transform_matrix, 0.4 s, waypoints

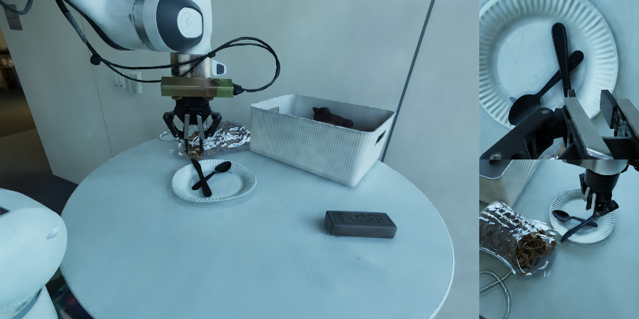R 421 -29 106, -1 2 -100, -55 84 3, 30. Camera -59 -349 354, 83 34 -44, 39 -92 3
matrix: -0.836 -0.549 -0.012 0.421 -0.549 0.835 0.023 -0.029 -0.002 0.026 -1.000 0.106; gripper: 0.030

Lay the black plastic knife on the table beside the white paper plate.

matrix: -0.737 -0.676 0.002 0.450 -0.676 0.737 0.005 -0.019 -0.005 0.003 -1.000 0.076
